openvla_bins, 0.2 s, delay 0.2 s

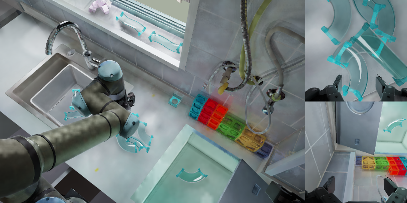R 316 215 483, 30 8 95, -82 -48 30, 88. L -139 43 1002, 1 47 88, -87 44 -23, 62. Camera 1156, 0 -47 -88

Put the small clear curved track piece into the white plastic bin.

128 128 128 128 128 128 255 128 129 129 128 128 128 182
